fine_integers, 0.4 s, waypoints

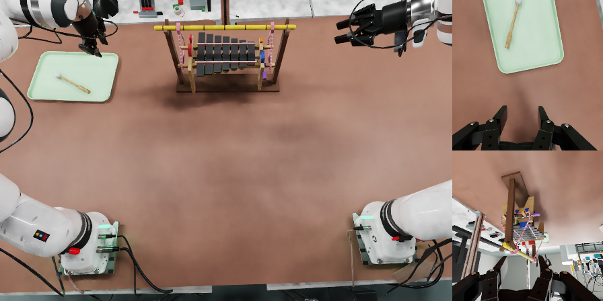R 519 -334 401, 22 81 -55, -96 27 2, 52. L 623 463 261, 8 6 -100, 95 -29 6, 51. Camera -90 16 1039, 36 1 -93, -3 -100 -2
51947,-33360,40062,-13499,18034,7460,5164,62261,46324,26141,25201,18672,1563,5132

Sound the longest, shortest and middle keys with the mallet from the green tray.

52747,-33398,40507,-13339,18082,7236,5178,61648,55184,16835,27263,17476,4753,5124
